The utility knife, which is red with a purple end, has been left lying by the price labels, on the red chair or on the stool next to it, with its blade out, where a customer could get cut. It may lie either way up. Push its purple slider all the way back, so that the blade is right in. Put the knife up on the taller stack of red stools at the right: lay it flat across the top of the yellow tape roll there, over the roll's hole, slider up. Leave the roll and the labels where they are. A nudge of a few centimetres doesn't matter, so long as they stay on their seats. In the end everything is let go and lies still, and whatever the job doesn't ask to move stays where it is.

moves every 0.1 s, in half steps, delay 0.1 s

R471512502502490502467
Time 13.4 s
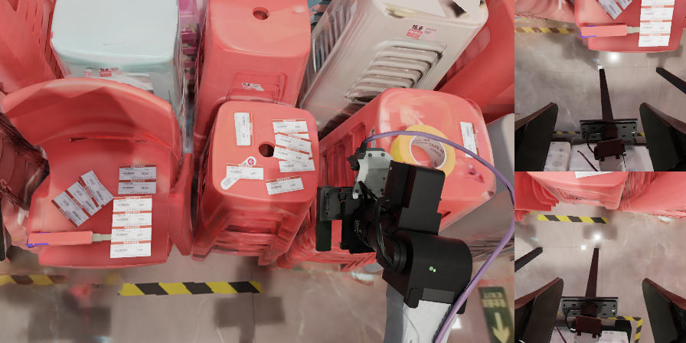C567 R565658287498586550600498508087 L421661279500589546600497505087

R445526505503482504467
R421534504505474507481
R435516502511480507500
R433506505517482508500
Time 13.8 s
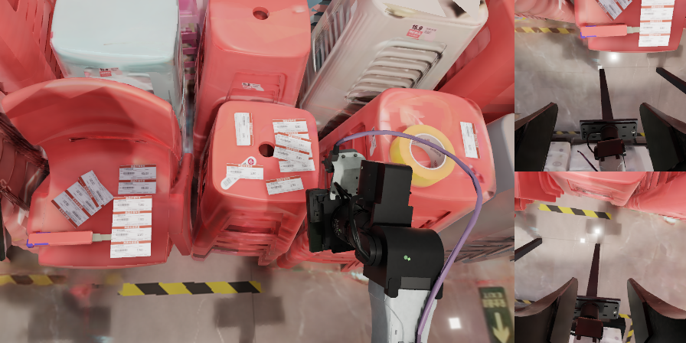C567 R556665287491588546598500519054 L421661279500589546600497505087

R429506507517480510500
R412516507515474512500
R432510507513480512500
R430512509513482512500
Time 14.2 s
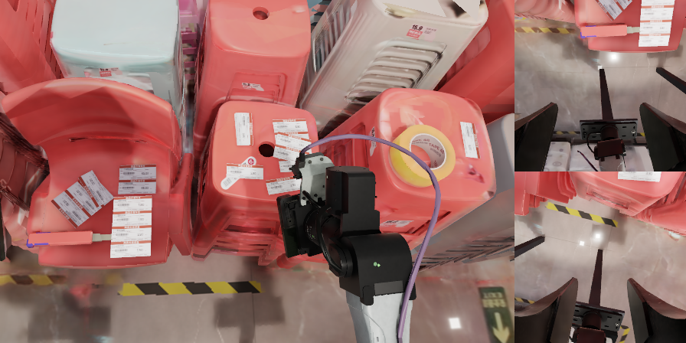C567 R545670287483587547595501532054 L421661279500589546600497505087

R424512508515480512500
R410518507514474514500
R431508505514480514500
R432506509514482514500
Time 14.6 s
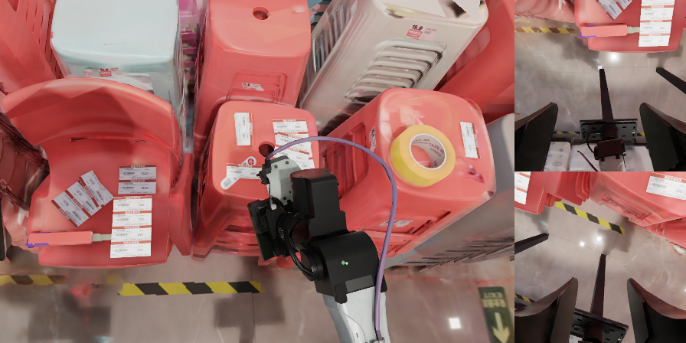C567 R536675288476585546591503542054 L421661279500589546600497505087

R424508510516480514500
R410514507514474516500
R427508505512478514500
R428508509512480516500
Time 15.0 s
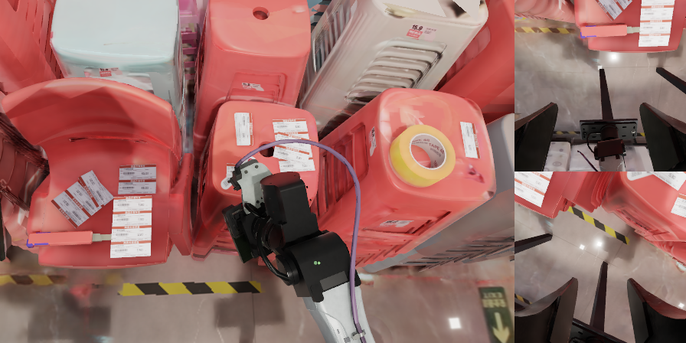C567 R524680289467583545584505554054 L421661279500589546600497505087

R422514512512478514500
R408526508510472513500
R424520508508476513500
R424526512506476513500
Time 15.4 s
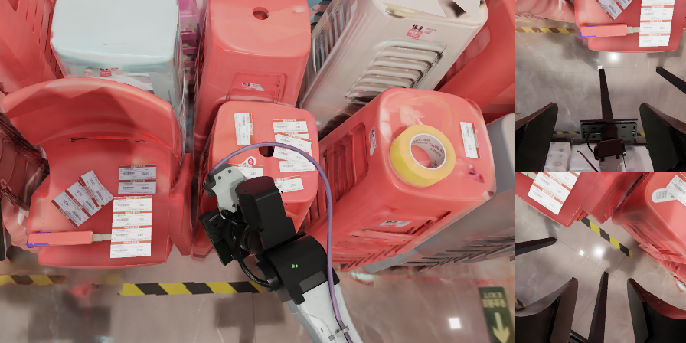C567 R514684289458579544577506563054 L421661279500589546600497505087

R420528514508474513500
R406534510509470511500
R422526508507474509500
R422524510509472511500
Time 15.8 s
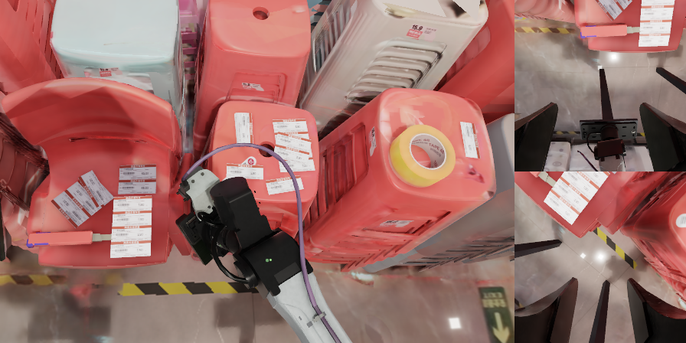C567 R503690290451577540570508571054 L421661279500589546600497505087

R420526510511472511500
R408534508511466511500
R423530504507470509500
R423528506509470511500
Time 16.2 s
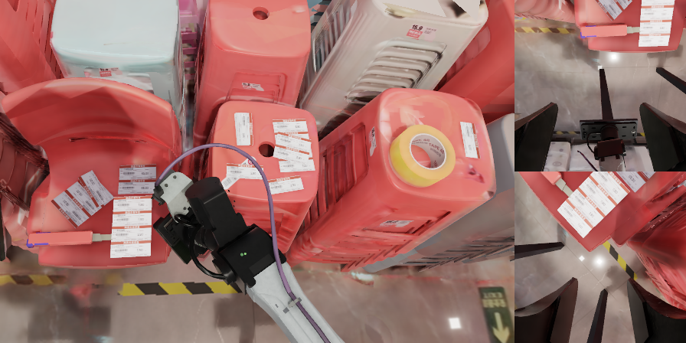C567 R492695291444575535560508579054 L421661279500589546600497505087

R419526506509470511500
R407534504510466513500
R423528502507470511500
R423524504509470511500
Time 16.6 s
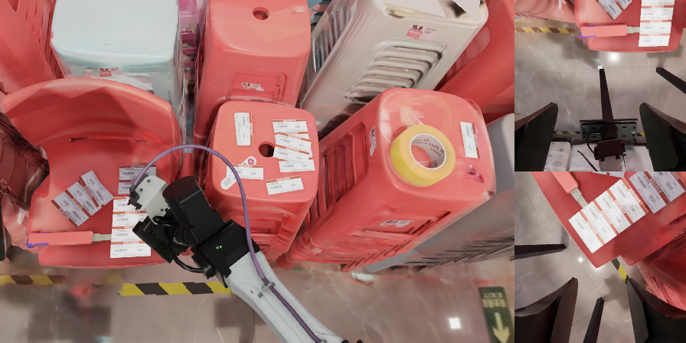C567 R482702291438573529550509586054 L421661279500589546600497505087

R416520507510468513500
R400524507512464516500
R414512507512470514500
R412504511514470516500
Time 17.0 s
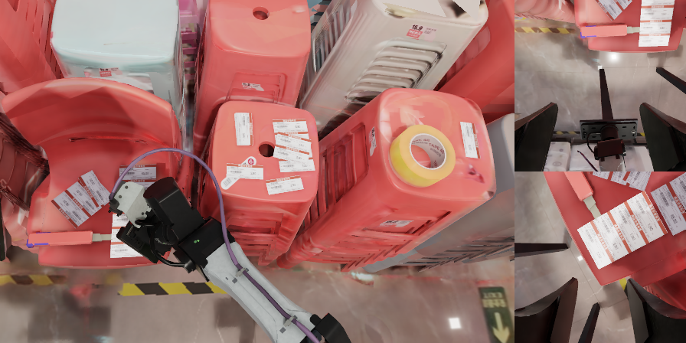C567 R473710291434572521539509592054 L421661279500589546600497505087

R407500514514468518500
R395508515514464520500
R414510507512470516500
R417514501510468515500
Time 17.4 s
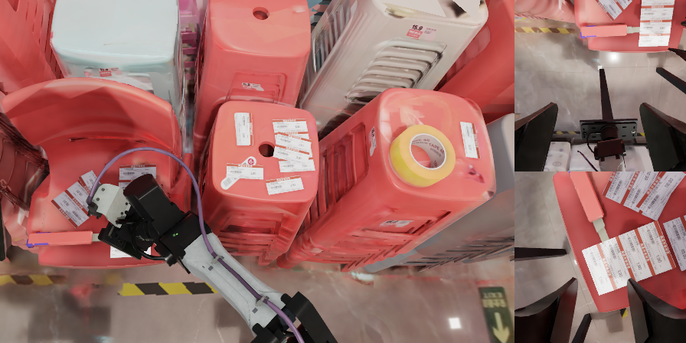C567 R462715293428568515527508596054 L421661279500589546600497505087

R411512505512466516500
R402516509512464518500
R417514503510470515500
R432516497508472513500
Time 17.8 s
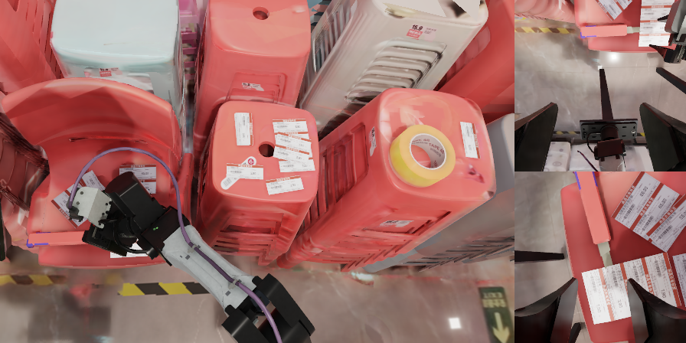C567 R452721294425565507515506599054 L421661279500589546600497505087

R440512498508474513500
R439508500508476515500
R446510499508478513500
R452508496507480511500
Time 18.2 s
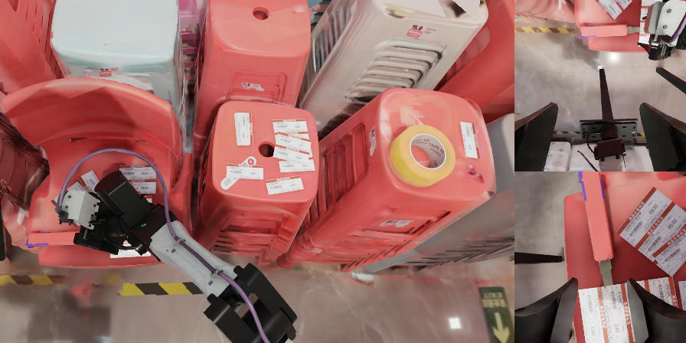C567 R446725294423563502507505600054 L421661279500589546600497505087

R456502496507482511500
R460500497507482511500
R462500497505484511500
R462502495505484509500
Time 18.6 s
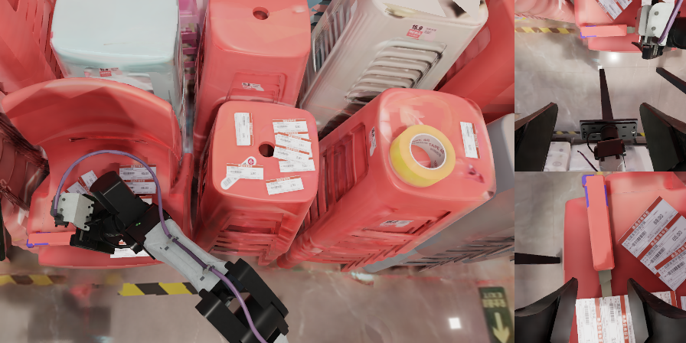C567 R444727295422562500502503600054 L421661279500589546600497505087

R462504495505484509500
R467502494503486508500
R473498492503488508500
R477494493503490508500
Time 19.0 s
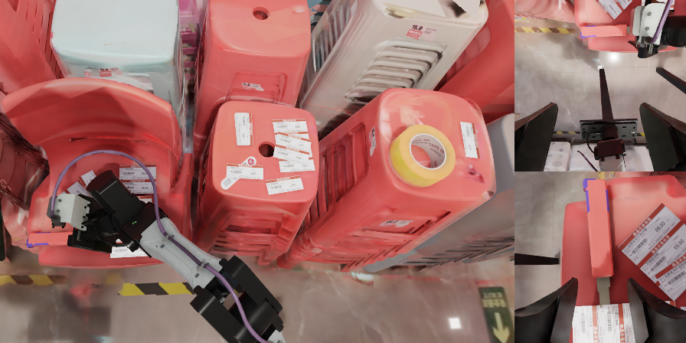C567 R442728295421562498499503600054 L421661279500589546600497505087

R476492495503490508500
R479494493503490506500
R479494493503490506500
R481496493501492506500
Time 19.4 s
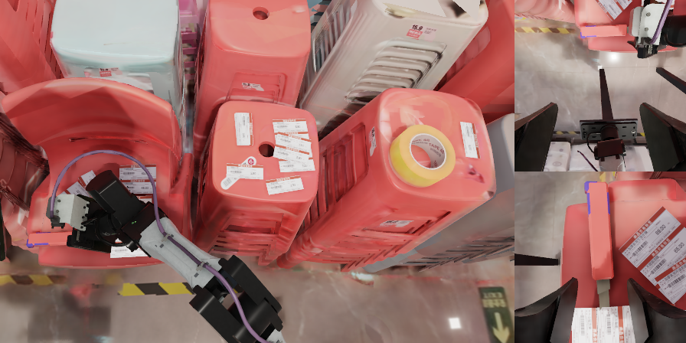C567 R441728295420561497498502600054 L421661279500589546600497505087

R486496496501494504500
R494498499
hold
hold
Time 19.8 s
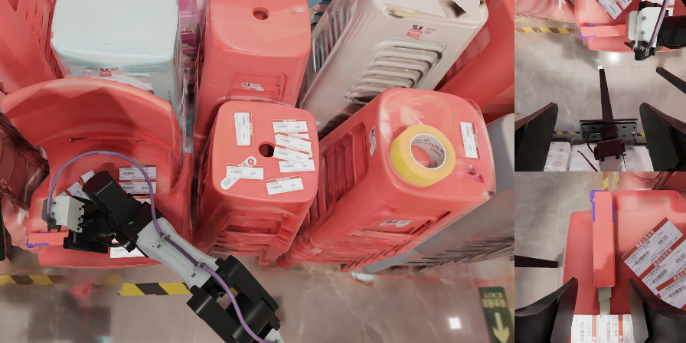C567 R439727294419559495494501600054 L421661279500589546600497505087

hold
R498520504499500508500 L500500500500500500467
R496540503498500518500 L500500500500500500467
R498560504497500526500 L500500500500500500480
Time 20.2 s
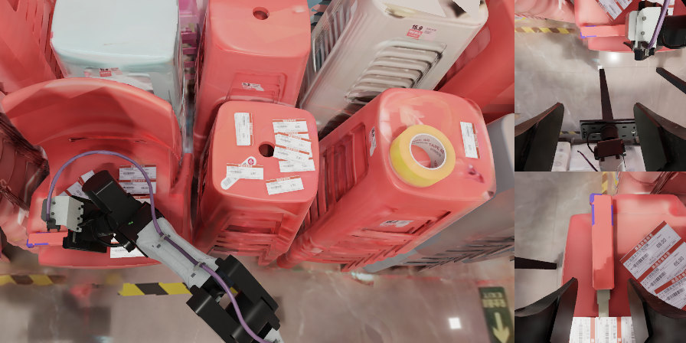C567 R437727295417555495493499600054 L421661279500589546600497505055

R506578499492500527500
R508572503491502519500
R507552509494504513500
R505522511497504510494
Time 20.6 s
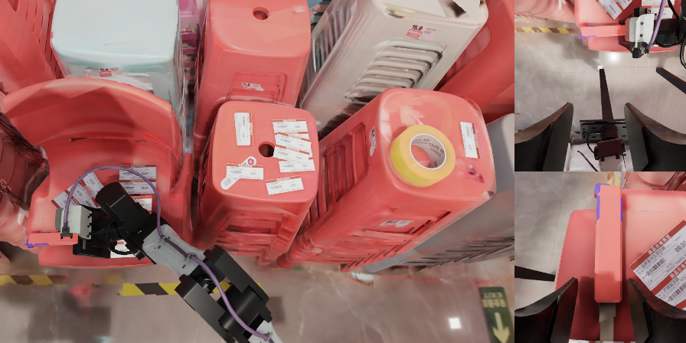C567 R436740293412547491490500600054 L421661279500589546600497505054

R507508507497504506494
R514508504494506501500 L500494488507492489500
R518514500492506499500 L499488474513482477500
R520518499490506497460 L520488470520474466500
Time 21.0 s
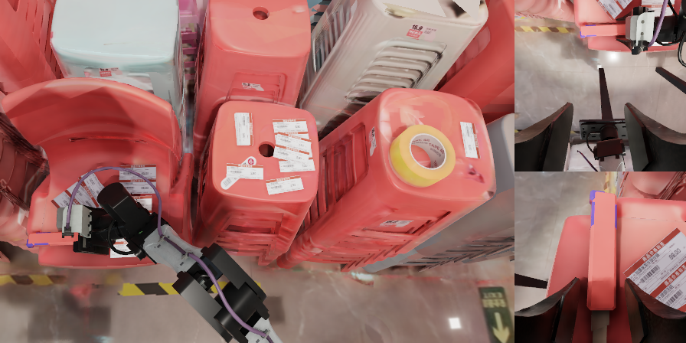C567 R435739294410543492490497599049 L419663277501590544599494509054

R522520499491506495460 L544482475529472461500
R520518501491506495468 L566484488534474458500
R518516500493506495470 L568486501536472458500
R496510498495504493470 L567490513536470456500
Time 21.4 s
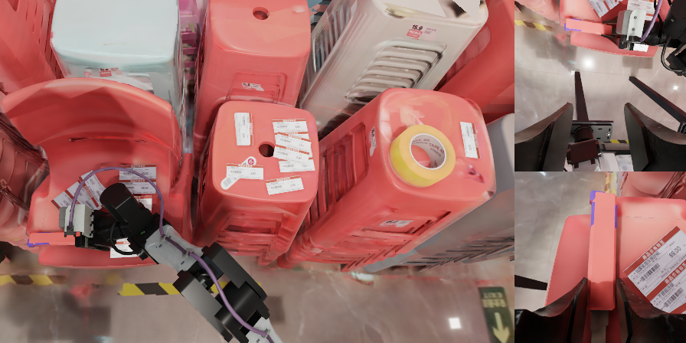C567 R435739294410542492491499600030 L425664272507584554594477524054

R474504495495504493470 L566490521536470456500
R467486494495504493490 L567488525536470456500
R460468497497504494490 L565484529538470457500
R477440493497502496490 L557482530536472458500
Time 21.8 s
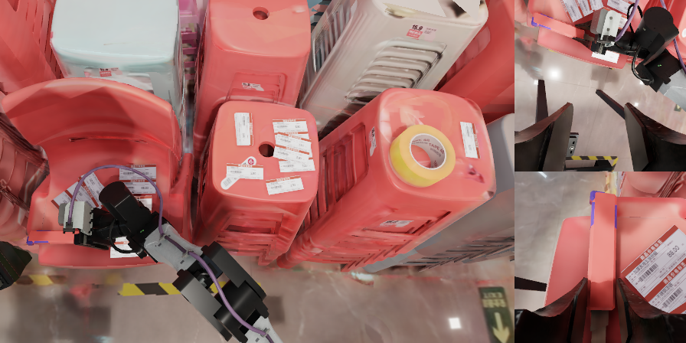C567 R434739295410544493493502600030 L434668272512576564584457534054

R491416493498502498490 L548478530533474462500
R504390497498502502490 L543474530533476466500
R504392499 L531472526527484475500
R508370501501502508490 L527474524525482477500
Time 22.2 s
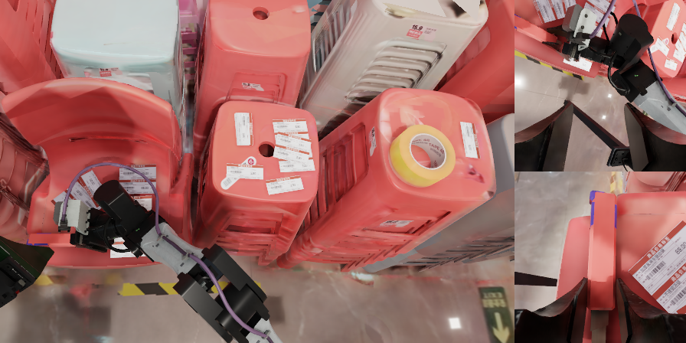C567 R435736293412547491494509599030 L441670273516567572571441539054

R518362502501502510490 L525476525527480477500
R532354502498504512490 L529484522525478475500
R520374501500500512490 L518478518522480483500
R521372497498500512490 L515474524525478481500
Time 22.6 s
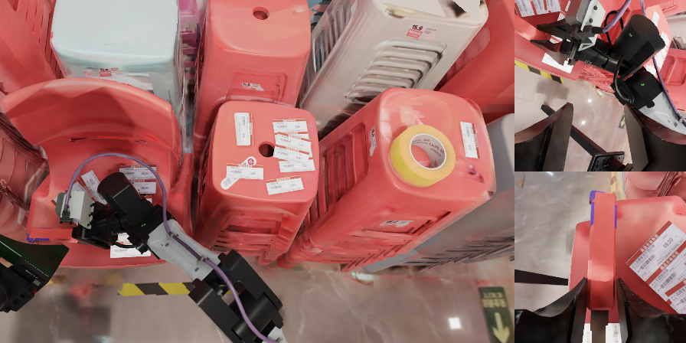C567 R440724294412546493499512599030 L446671274518561577562432540054

R523374491496498512490 L515476528527476479500
R532364486494498511490 L521484527527474477500
R524376489498498512490 L513476524524478483500
R526372489498498512490 L511470528527476481500
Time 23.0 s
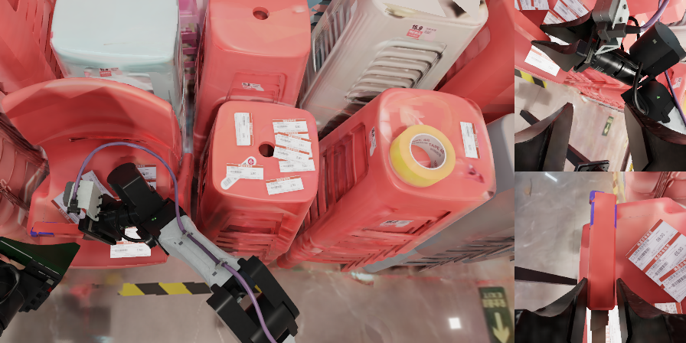C567 R444716295411546493501516599030 L450674276517557581553426541054

R530374484496498512490 L508470531529472478500
R539368483494498511490 L516478528529472476500
R528380485498498512490 L509472525527476479500
R530376486498498512490 L504466531527474477500
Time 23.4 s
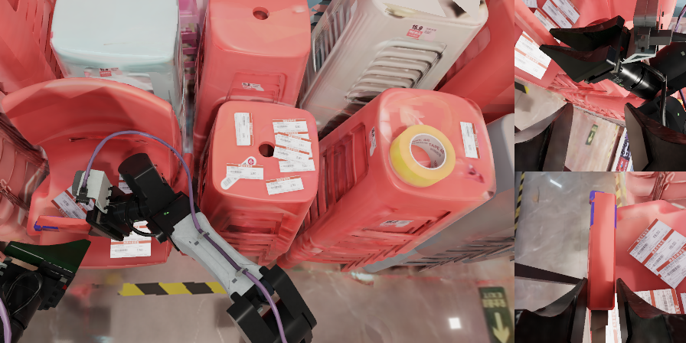C567 R451705295410544494503521598030 L454677278514551585542419541054

R533374482496498512490 L504466535529472476500
R537368481496498512490 L510472532529474476500
R528370485500498512490 L507468527527478479500
R522368487504496515490 L498460528529478480500
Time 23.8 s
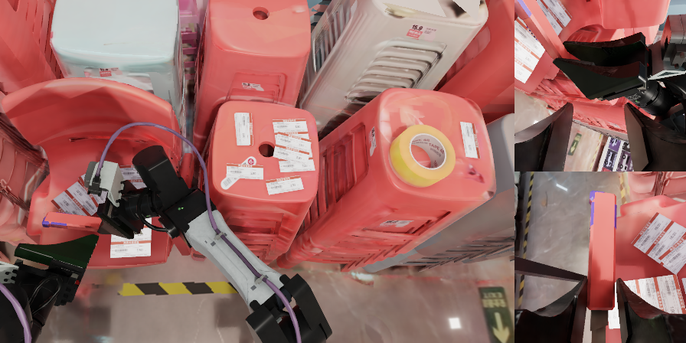C567 R456699294410544493506528596030 L456679280511546588533415540054

R516374486504494515490 L494458528529478480500
R516382484504494513490 L495464526527480481500
R516386486506496513490 L497462522524484483500
R514388484508496513490 L497460520522486485500
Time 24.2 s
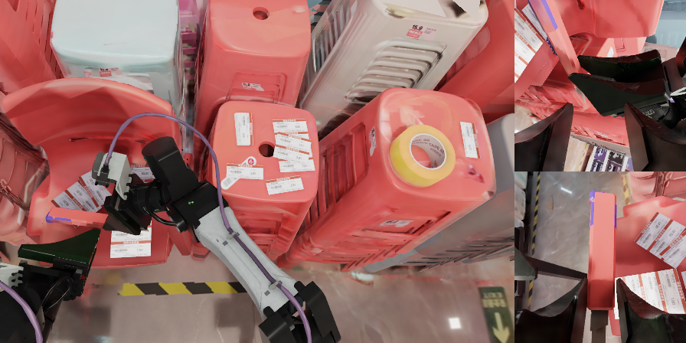C567 R460692295410543492507532595030 L457679283506540591524410537054

R510392483508496515490 L498462518520488486500
R508394485510494515490 L498468516518488488500
R506396487510494515490 L498472514517490490500
R506396487512494514490 L498472514517490490500
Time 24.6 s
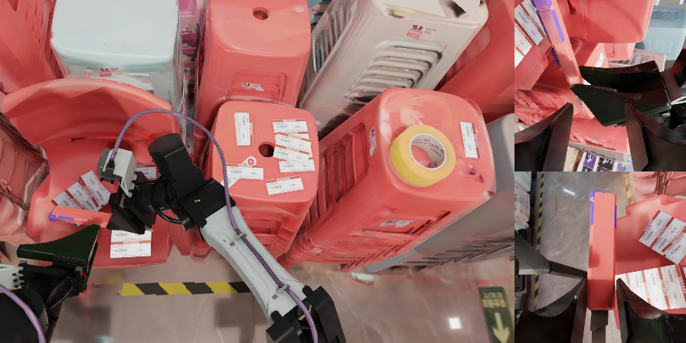C567 R462689295410543492507534594030 L457678285505536593519408534054

R508396485512496514490 L498472514515490490500
R504400484512494514490 L496470512515492492500
R502404484514494514490 L497470508515494492500
R500408486514494514490 L497474508513494494500
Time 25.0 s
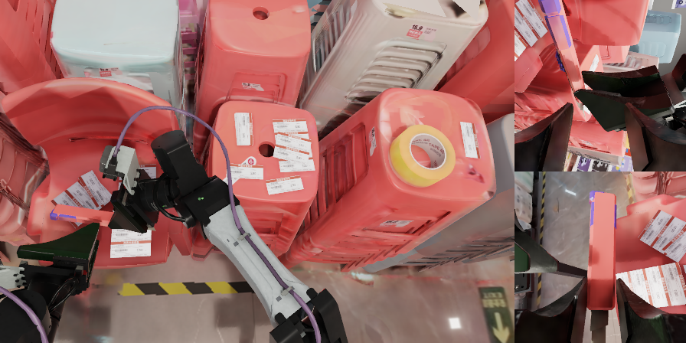C567 R463687295410543492508535593030 L457678285504533594516407532054

R500414486514494514490 L497474506511494495500
R500414488514494514490 L497472506511496495500
R498412488514494514490 L498474504511496495500
R497420490514496514490 L498480504508498497500
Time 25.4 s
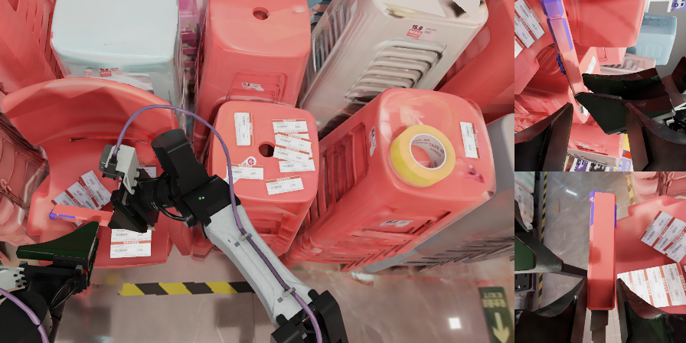C567 R463683294409541491507534594030 L457676286502531595514406531054

R499444490511496511490 L498488504
R499478494505498505490
R496504501
R495516505
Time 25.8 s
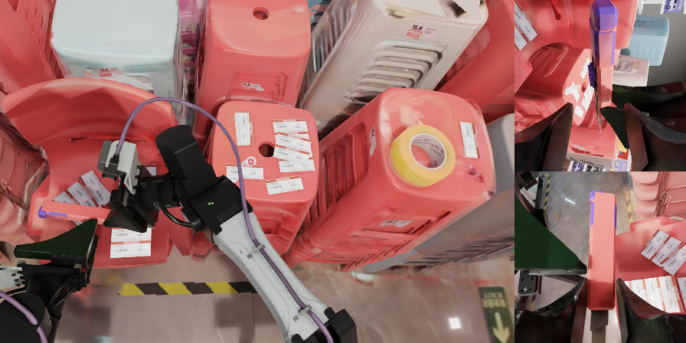C567 R463674292407536492503529596030 L457675287502529596513405529054

R495516505
R497516506
R497514506
R497514506
R497514506
R497514506
R497514506
R499512506
R499510506
R499506504
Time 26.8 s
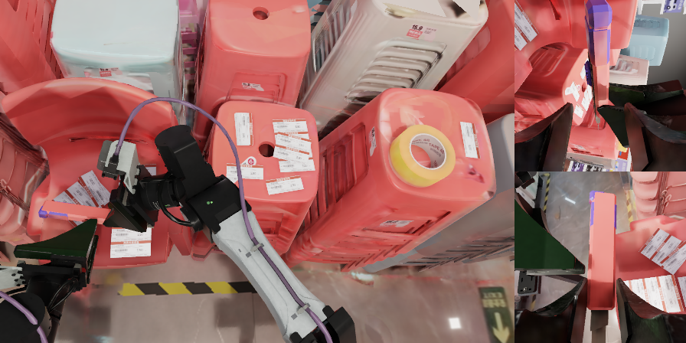C567 R463675293407537492504530595030 L457675287502529596513405529054

R500504502
hold
hold
R500504498
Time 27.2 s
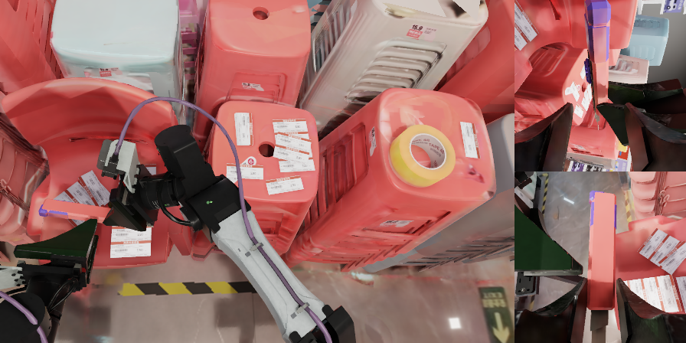C567 R463675293407537493504529596030 L457675287502529596513405529054

R500504498
R500504498
R502504500
R502504498
R500504498
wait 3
L474500511500502500500
L447500523500504498500
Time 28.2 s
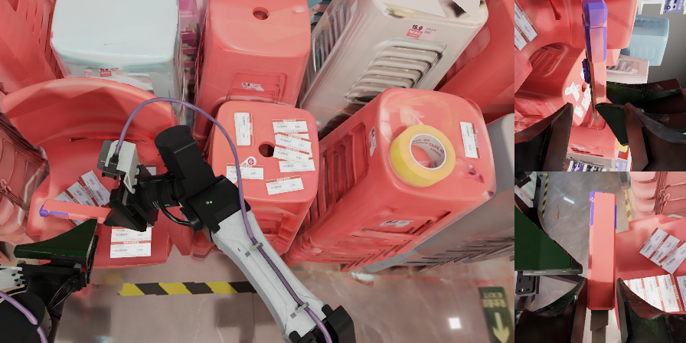C567 R463676293407537493504529596030 L456675287502529596513405529054

L447498523
L463496536504514499500
L483498552506524499500
L489496551508522499500
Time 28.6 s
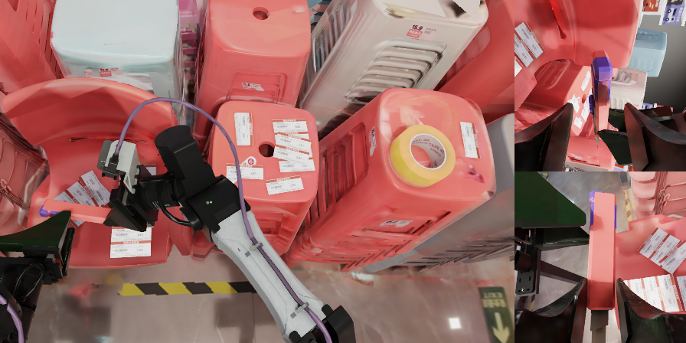C567 R463676293407537493504529596030 L444677292500532595510406532054

L502482533512518502491
L517464512516516502491
L515458506518512502460
L509464505514508502460
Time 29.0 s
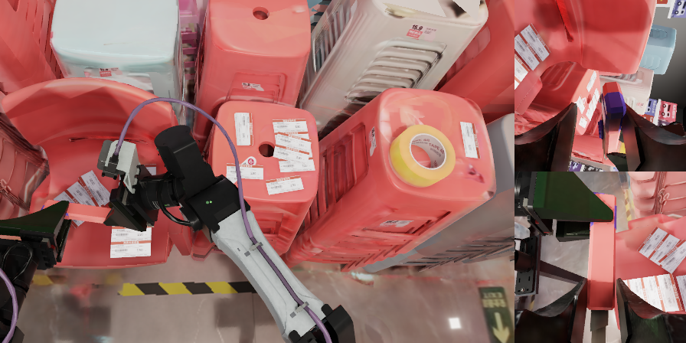C567 R463676293408538493504529595030 L443680296504533594511406532032

L508470503512506502469
R498494498500498502472 L508476501508506503485
R498494498500498502472 L508478501508506503485
R498496498500498502472 L508478501508504501485
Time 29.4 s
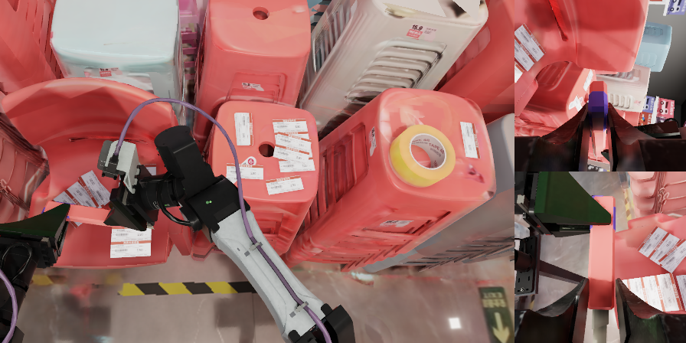C567 R463676293408538493505529595028 L443679296505532595511406531016

R498496498 L506480501506504501490
R500496498 L506480501506504501490
R500496498 L506480501506504501490
L508484501506504501490
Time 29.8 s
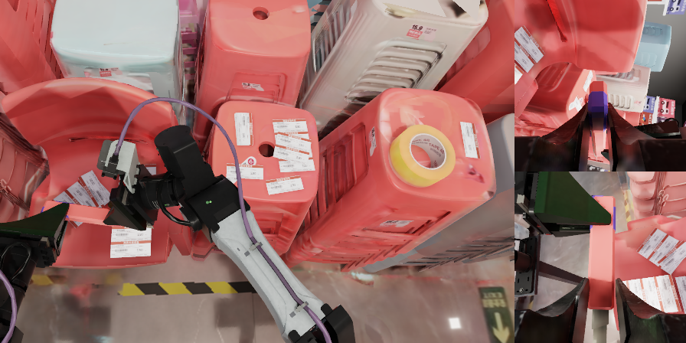C567 R463676294407537493504529596028 L443678296504531595512405530016

R501500496498500500526 L508486501504504499490
R501500496498500500526 L508486501504504499490
R516476504498500498523 L506488501
R533452512 L496502501
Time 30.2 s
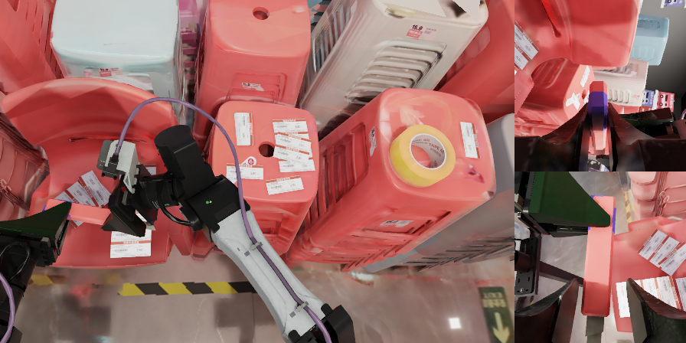C567 R463675293407536492503529596053 L445675296510527596513404526016

R546428516 L490514503496492499490
R541450513 L488516502496492499490
R530468490511498493500 L487532504484492498490
R519480466524494487500 L487548504471492494490
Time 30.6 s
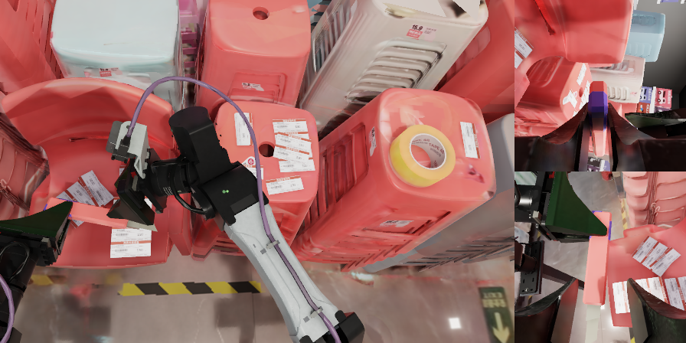C567 R468664297406535494504526596053 L446674296510527596514404526016

R513476449538494487500 L489564505459492493490
R510462435554494489500 L487576504451490492490
R509476431562496492500 L488582500447490489490
R508506440564498490500 L488586496445490489490
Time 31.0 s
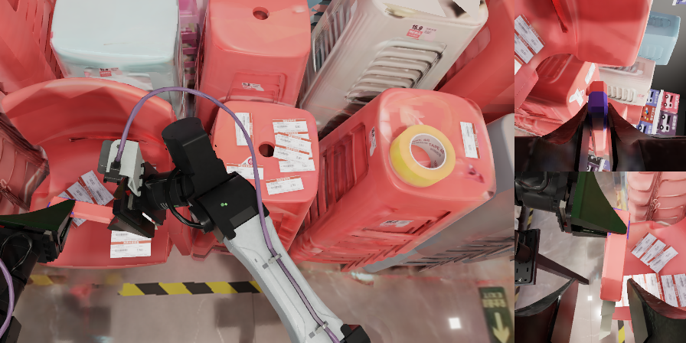C567 R467662287409540494498511599053 L446680298510540591512409539016

R502540468566500490500 L489588493443490489490
R495554493568502493500 L489588491443490489490
R493556507571502495500 L490586487441490488490
R492542513575502498500 L490588485441490488490
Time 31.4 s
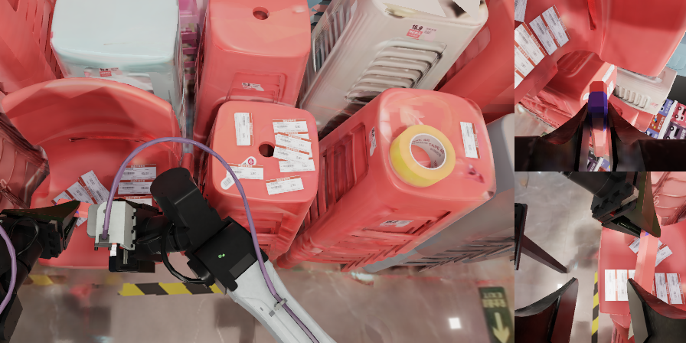C567 R467675278412547499493490599053 L446688300511558581508418557016

R492528517578500502500 L490586483441492488490
R489522519580500504500 L490588481441492486490
R491522523580500504500 L491586477439492486490
R491524525580500504500 L495584473439492486490
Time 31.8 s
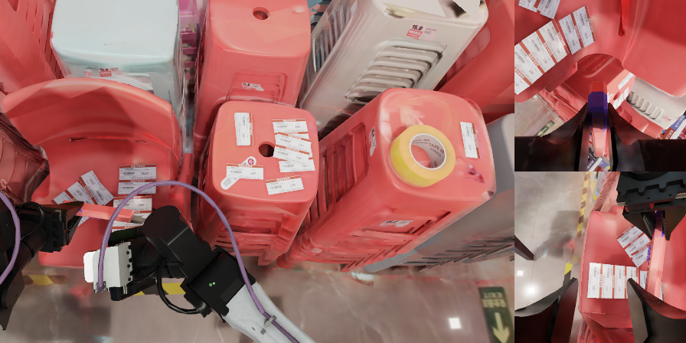C567 R466688275413550507487464592053 L444697301511573568504431573016

R490522529578500504500 L498584471439492486490
R492518531578500506500 L498584467438492484490
R491514535580500506500 L498584466438492484490
R491516535580500506500 L497584461436492484490
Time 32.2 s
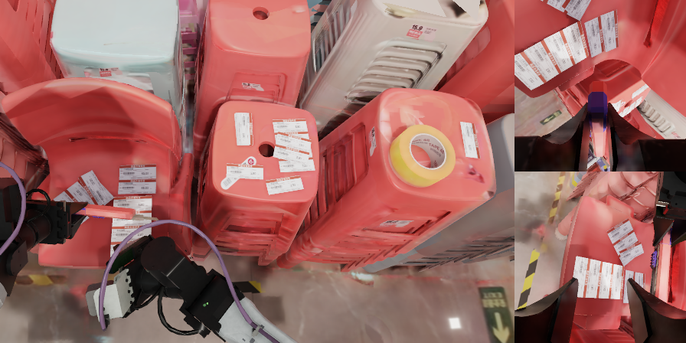C567 R466700275414549516481440578053 L444705303513584552501447585016

R491520537578500506500 L499582458436494484490
R491530541576500504500 L500580456434494483490
R496536546574502502500 L500580452434492483490
R498532546574502504500 L502578450431492485490
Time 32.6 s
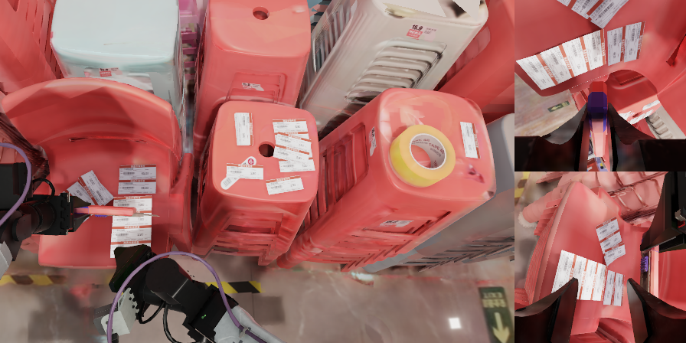C567 R465711277414544524475421557053 L444713304516592535498464593016

R497500540560502508500 L503562444443492487490
R499488540557502509500 L503556442443494487490
R499478542555502509500 L502552438445494487490
R507496541552504507500 L501554444443492487490
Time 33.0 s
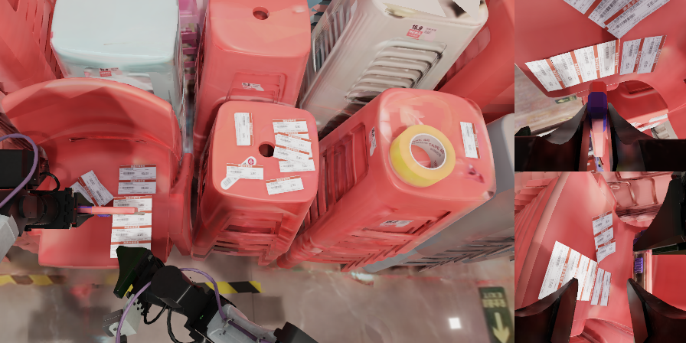C567 R464716280412538529474411537053 L444718305518596523497477597016

R512498534540506503500 L502548440449492487490
R515488536536508505500 L504544436451494488490
R517478541535508507500 L504538436453494490490
R519484541532508504500 L504538440453494490490
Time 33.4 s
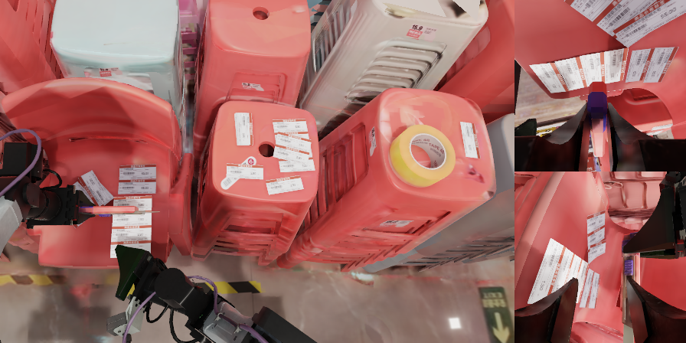C567 R464719282411533532474407524053 L444722305520597515497485599016

R522494535528508502500 L502538438453492490490
R520494529526508501500 L502538436453492490490
R521494527526506501500 L502536436453492490490
R521496527526506501500 L502536436453492490490
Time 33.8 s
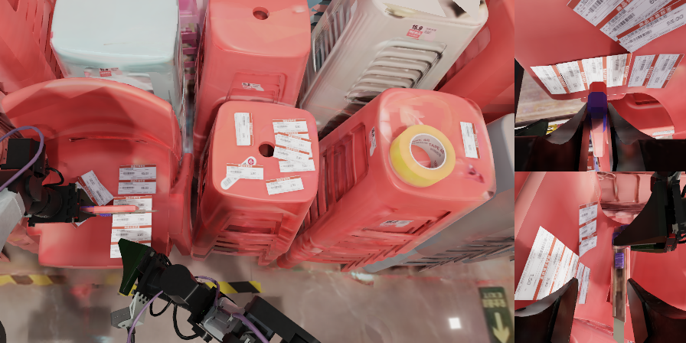C567 R465721285412531535473405516053 L444724306520597510496490599016

R519492523522506501500 L504532436455492490490
R514488516516506502500 L505528434459492491490
R511484509514506502500 L505524434461494491490
R511486509512506502500 L503522434463494491490
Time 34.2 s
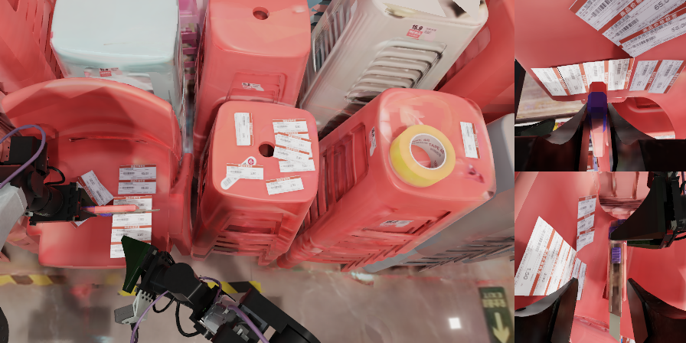C567 R466721287412529537473404511053 L444726306521597508496493600016

R511488509510506501500 L503522434463494491490
R513490510508506501500 L503522434463494491490
R511492509508506501500 L504520438465494491490
R511494507506506501500 L505514444469496494490
